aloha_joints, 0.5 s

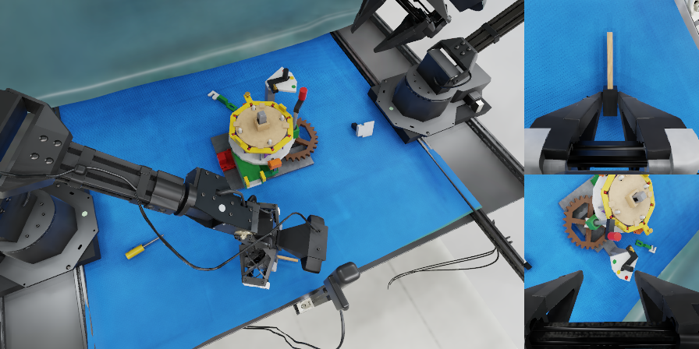R joints -3 -47 36 -1 63 -59, 18 -228 298, 5 58 -81, 55 66 51, 52. L joints -28 25 12 -2 40 6, -218 57 27, -12 -19 -98, -85 53 0, 13. Camera -331 135 646, 42 -20 -89, -39 -92 2
[-0.485, 0.439, 0.208, -0.035, 0.692, 0.109, 0.20, -0.054, -0.821, 0.633, -0.016, 1.092, -1.023, 0.81]

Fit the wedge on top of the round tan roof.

[-0.484, 0.425, 0.197, -0.039, 0.691, 0.103, 0.00, -0.054, -0.821, 0.633, -0.016, 1.092, -1.023, 0.83]
